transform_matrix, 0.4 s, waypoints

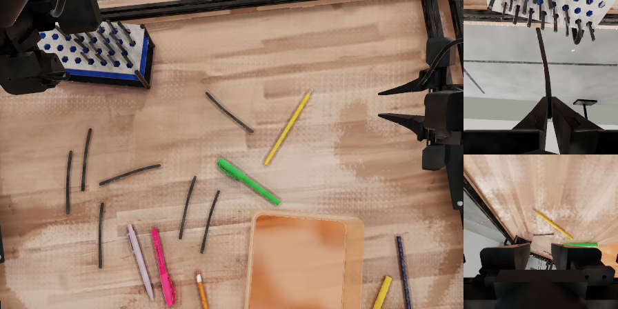R 124 -268 117, 24 75 -61, -94 3 -34, 30. L 280 206 264, 66 -1 -75, 0 100 -2, 3. Camera 5 -8 699, 11 -1 -99, -11 -99 0
right matrix: 0.241 -0.939 0.245 0.124 -0.661 0.026 0.750 -0.268 -0.711 -0.342 -0.614 0.117; gripper: 0.030
left matrix: -0.753 -0.002 0.658 0.280 -0.015 1.000 -0.014 0.206 -0.658 -0.021 -0.752 0.264; gripper: 0.003

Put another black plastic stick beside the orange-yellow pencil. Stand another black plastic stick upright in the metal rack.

right matrix: 0.235 -0.940 0.247 0.125 -0.661 0.032 0.750 -0.268 -0.713 -0.340 -0.614 0.118
left matrix: -0.760 0.107 0.641 0.276 0.185 0.981 0.055 0.226 -0.623 0.160 -0.766 0.222; gripper: 0.000
